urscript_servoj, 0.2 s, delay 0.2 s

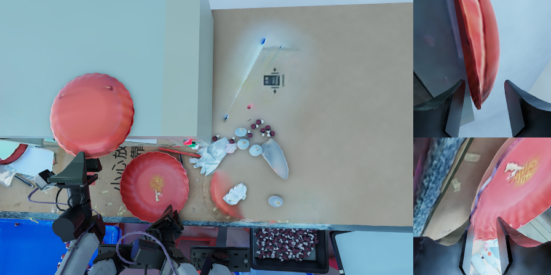R joints 69 64 22 -21 22 -63, 165 -3 47, 51 27 -81, 65 50 57, 29. L joints 15 75 17 79 15 -96, 354 185 293, 94 -2 35, -35 1 94, 52. Camera 299 -209 987, 13 9 -99, 0 -100 -9
servoj([1.2000, 1.1101, 0.3900, -0.3581, 0.3860, -1.1002]) # right
rq_move(170) # right
servoj([0.2613, 1.3174, 0.3024, 1.3785, 0.2593, -1.6747]) # left
rq_move(101) # left

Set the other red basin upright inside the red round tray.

servoj([1.2413, 1.0253, 0.4340, -0.5048, 0.4089, -1.0431]) # right
rq_move(168) # right
servoj([0.2667, 1.2199, 0.3216, 1.2546, 0.2652, -1.6743]) # left
rq_move(178) # left
